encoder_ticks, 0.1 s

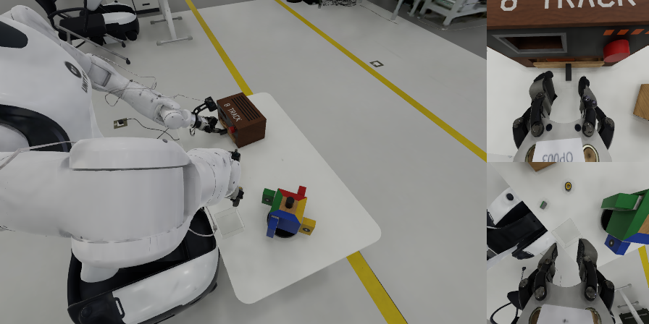R joints 23 -54 -62 -108 11 3 23, 390 -182 187, 18 25 -95, 82 -57 0, 38. L joints 72 -50 -32 -82 27 37 -4, 491 276 66, 79 7 -61, 9 -100 0, 44. Camera 281 -559 865, 24 57 -78, 92 -39 0
2314,1432,1342,821,2168,2077,2311,38,2872,1479,1679,1110,2358,2473,1999,44

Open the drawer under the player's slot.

2314,1432,1342,821,2168,2077,2311,38,2874,1477,1679,1110,2358,2473,2000,44
